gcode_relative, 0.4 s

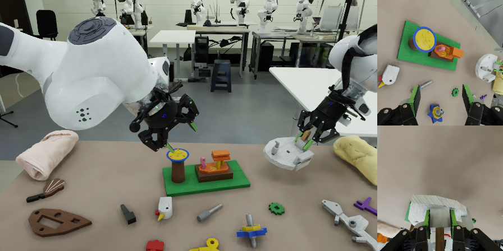R 646 -344 101, -13 53 -84, -79 -57 -24, 32. L 448 41 223, 52 -33 -79, 38 -73 56, 70. Camera -112 2 541, 89 4 -45, 4 -100 0

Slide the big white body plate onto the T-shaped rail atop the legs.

T1 G91 G1 X-9.5 Y37.0 Z22.1 A14.8 B-20.2 C-7.2 S0.1
T2 G91 G1 X0.0 Y0.0 Z0.0 A0.0 B0.0 C0.0 S70.0
